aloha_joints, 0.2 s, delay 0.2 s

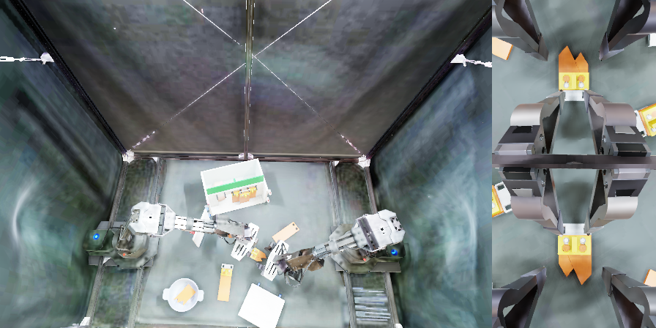R joints 17 7 36 -35 32 -106, -49 -83 52, 21 39 -90, 88 -48 -1, 59. L joints 1 27 1 -9 51 -146, -20 -30 37, -11 -20 -97, -87 49 0, 22. Camera -238 6 1242, 46 0 -89, 2 -100 2
[0.012, 0.466, 0.013, -0.154, 0.895, -2.543, 0.35, 0.294, 0.118, 0.621, -0.609, 0.561, -1.857, 0.98]

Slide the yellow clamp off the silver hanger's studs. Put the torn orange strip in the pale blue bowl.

[0.009, 0.449, 0.004, -0.148, 0.895, -2.548, 0.33, 0.298, 0.147, 0.621, -0.602, 0.557, -1.866, 1.00]
